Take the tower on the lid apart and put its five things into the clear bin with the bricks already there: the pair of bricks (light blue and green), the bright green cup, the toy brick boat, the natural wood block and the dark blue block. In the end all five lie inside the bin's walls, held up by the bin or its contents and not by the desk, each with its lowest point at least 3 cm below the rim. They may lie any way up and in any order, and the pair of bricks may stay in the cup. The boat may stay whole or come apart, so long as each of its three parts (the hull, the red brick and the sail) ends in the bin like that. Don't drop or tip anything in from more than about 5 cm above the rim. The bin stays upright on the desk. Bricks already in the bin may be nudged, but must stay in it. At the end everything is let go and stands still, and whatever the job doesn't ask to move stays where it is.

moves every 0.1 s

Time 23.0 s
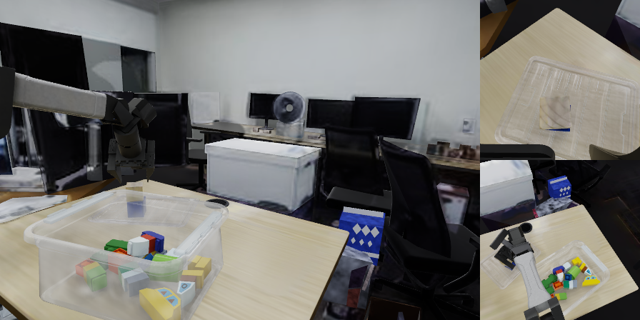C513 R423565453484571568597499524073

R493500503
R497501502
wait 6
R501502499
hold
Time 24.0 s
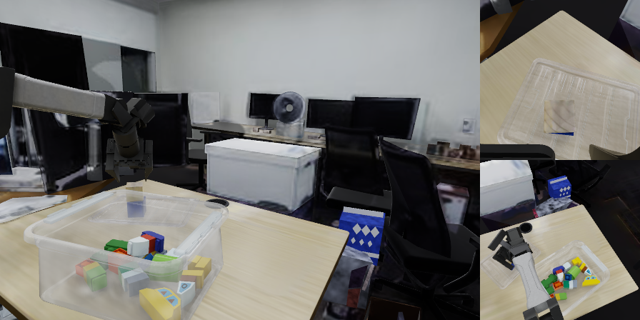C513 R422565453482570569597499526073

R499508506
R497514512500499501500
R494523519
R490526524499498501500
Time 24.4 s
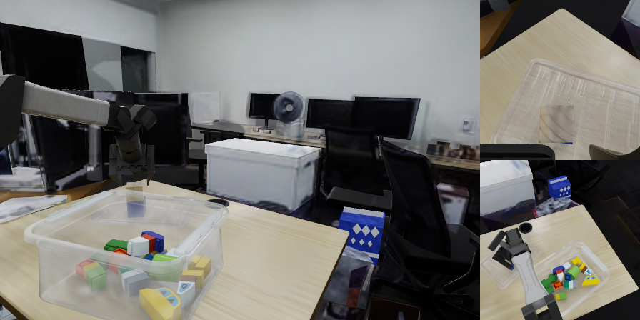C513 R421571458481571568596499527073

R489523524
R491519522
R495511517
R499506513
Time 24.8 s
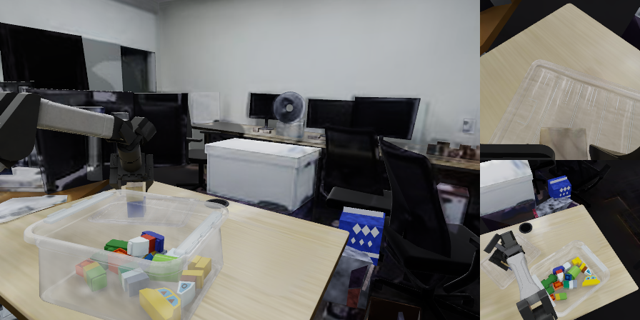C513 R418579464478571567595500531073

R501501508501503499460
R502498504501503499460
R502498501500503500460
R501499499499503500460
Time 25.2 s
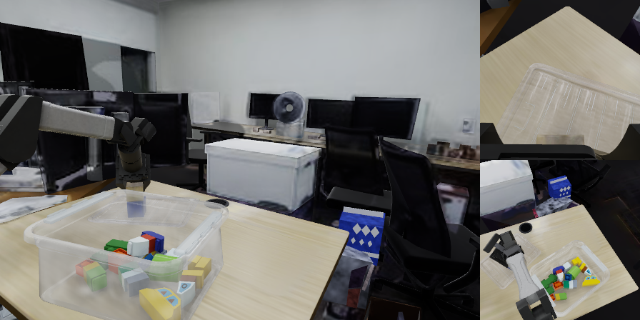C513 R418579466479570568595499530046

R501499499499503500460
R501499499499502500460
hold
hold
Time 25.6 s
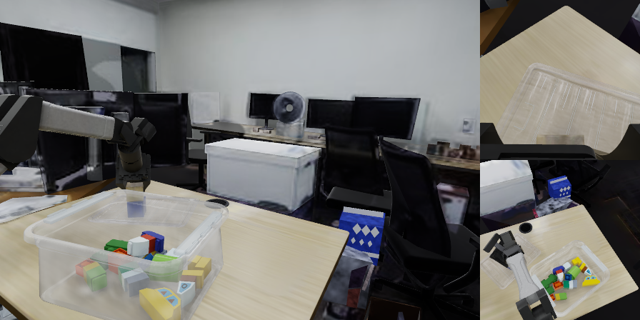C513 R418579466480570568596499529046

hold
hold
hold
hold
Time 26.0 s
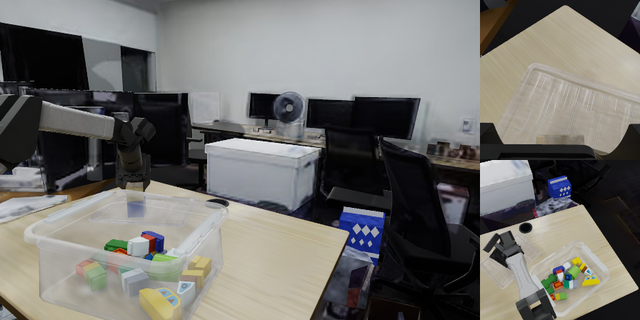C513 R418579466480570568596499528046

R501487499500504500490
R501476499500507500490
R505456489500512500490
R509436480502517499490
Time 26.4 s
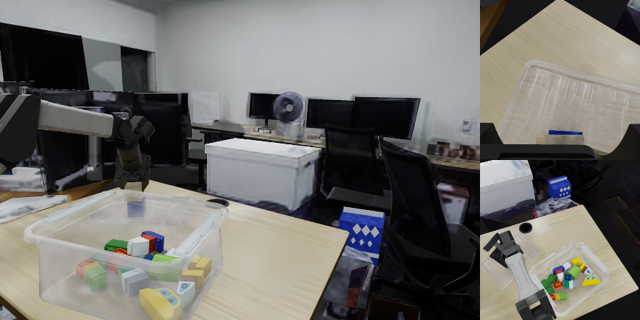C513 R418578463484574566598502521046

R516418464505521498490
R521407452507524497490
R526412441506525497490
R535427434504527498490
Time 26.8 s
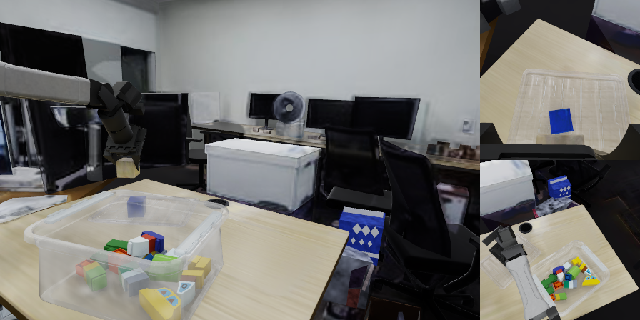C513 R421553450501571570600499499046

R541448426502528499490
R542462424501528500490
R544475422500527500490
R545480422501526500490
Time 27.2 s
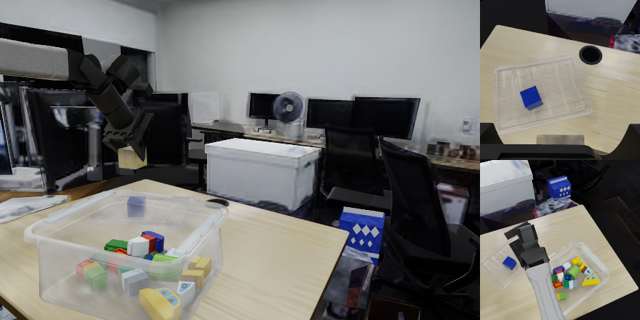C513 R435542427521571567595499470046

R547494423501525500490
R548505426502524499490
R548521435502524499490
R547533441501523500490
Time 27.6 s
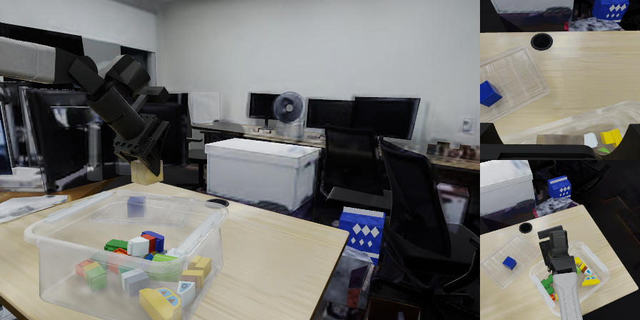C513 R450545407538571560585499448046

R543544451500523500490
R540551457500523500490
R532552469500521501490
R526556477499519503490
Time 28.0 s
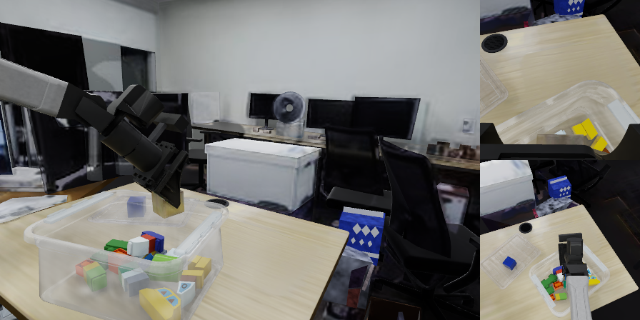C513 R466560395555568549568498427046

R517551484498515504490
R511542488498512504490
R506525490499508503490
R504513491500505502490
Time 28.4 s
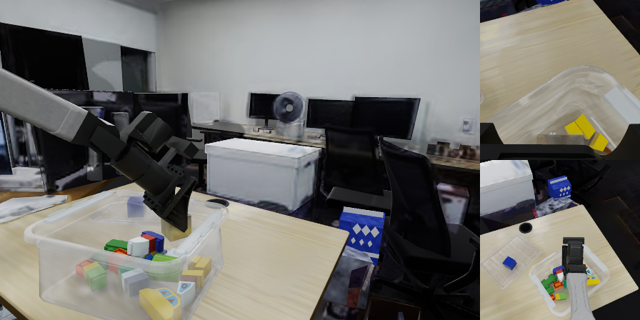C513 R469571393558570542560499420046

R501508491
R501508492
R501508492
R501508492
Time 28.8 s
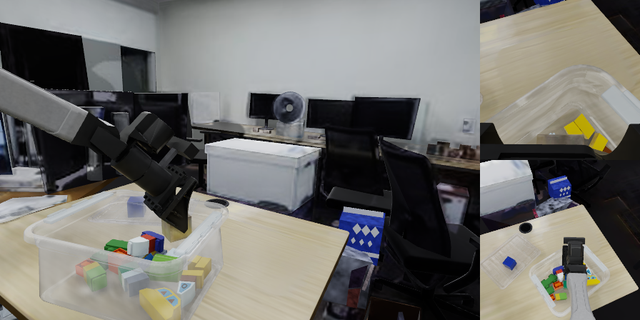C513 R470571393558570542559499419046

R500507492
R499505495
R499503499
hold
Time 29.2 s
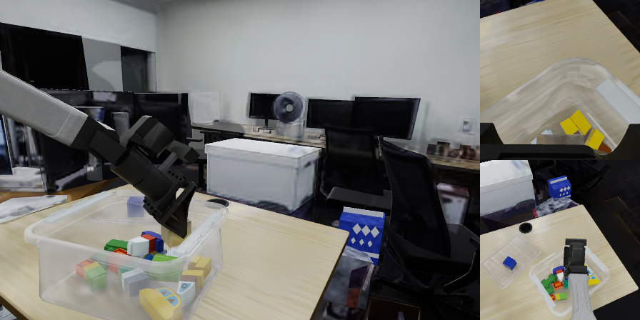C513 R470573391558571541558499419046

hold
hold
hold
R499500500500499500528
R499500500500499500528
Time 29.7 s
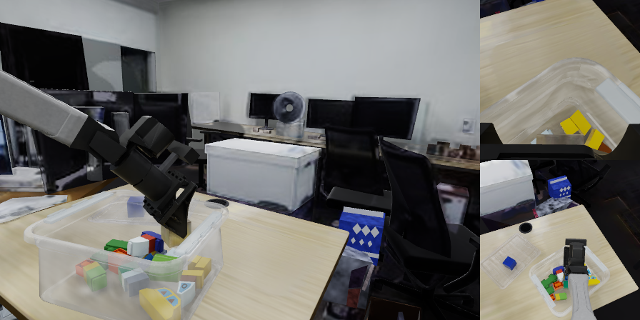C513 R470573391558571541558499419057

R500500500500499500526
R500500500500499500506
hold
hold
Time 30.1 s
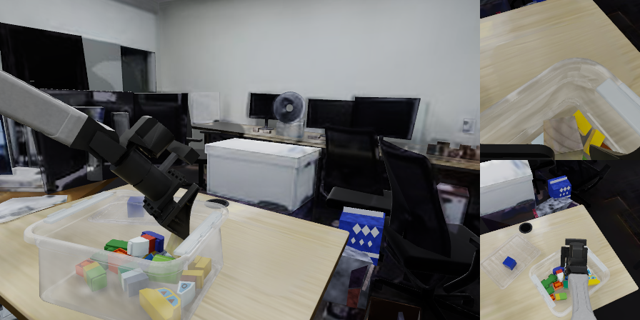C513 R470573391558570541558499419073

hold
hold
R495489500499497500500
R491478500499493500500
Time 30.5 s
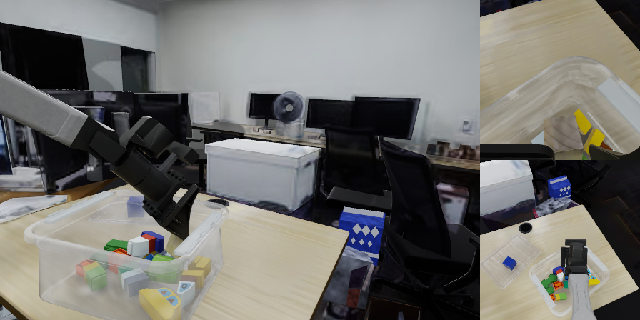C513 R469574390556572541560499420073

R481456509499486499500
R478430521502480496500
R473411542506475492500
R465405559509471490500
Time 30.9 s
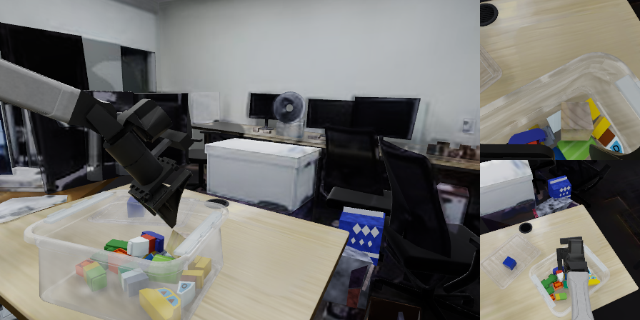C513 R462566391545578543570499428073

R452425570508468492500
R445446571506469494500
R444472570504470496500
R445490570502471498500
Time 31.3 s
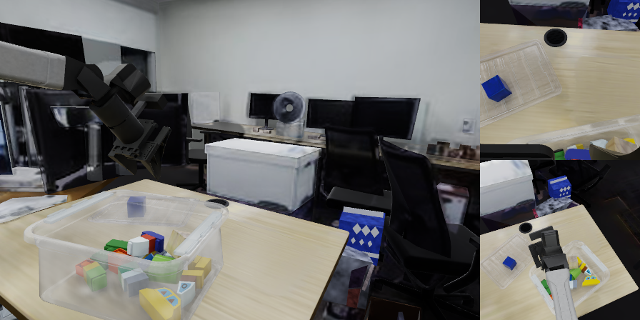C513 R444548416529572562591498459073

R449516567500471499500
R451532564498471500500
R457542561499471500500
R463543560501471499500
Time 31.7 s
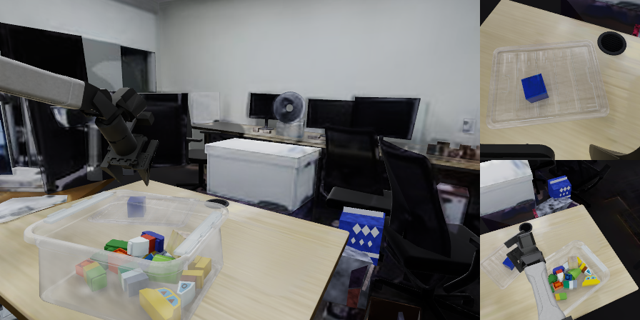C513 R429563436508575565599500488073

R471539553502474499500
R477535547502476498500
R484523539504480498500
R488513534504484498500
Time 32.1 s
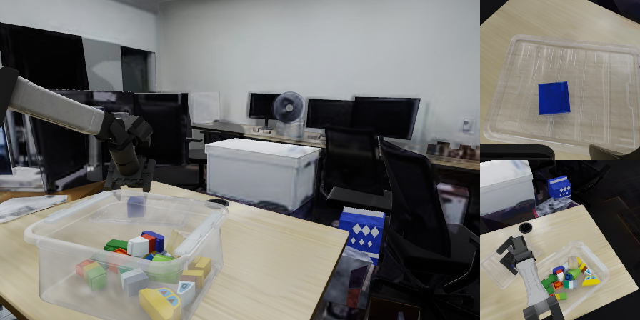C513 R424579448492577564599501510073

R491500525504489498500
R493492518504493498500
R492490512503495499500
R493491510503497499500
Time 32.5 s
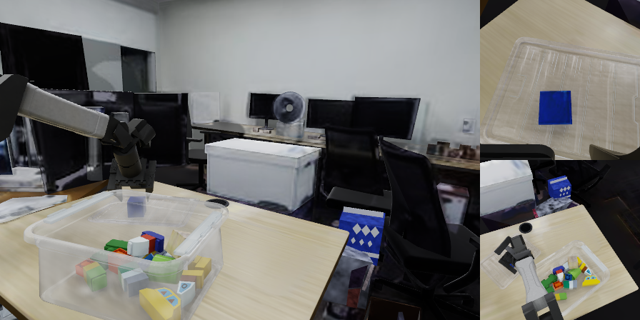C513 R424580451489575565599500516073

R493492509502497499500
R493493509
R494493508
R496497505
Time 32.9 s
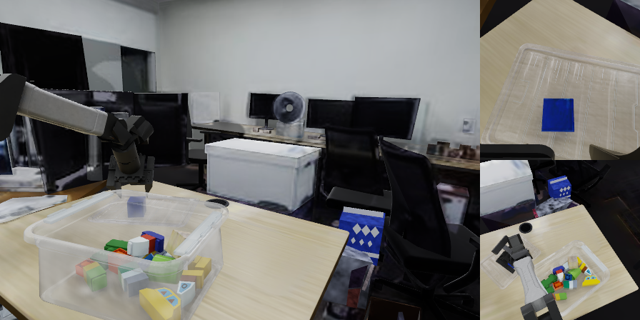C513 R422577453489574566598499518073

R498501501
R500502499
hold
hold
